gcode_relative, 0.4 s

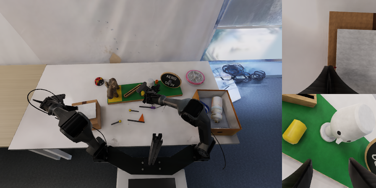R 388 -20 102, 67 -8 -74, 52 -66 55, 49. L 210 511 139, 26 5 -97, 19 -98 0, 0. Camera -196 46 966, 55 1 -84, 0 -100 -1

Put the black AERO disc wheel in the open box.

T1 G91 G1 X7.2 Y-33.1 Z10.1 A-20.8 B3.6 C16.1 S50.2
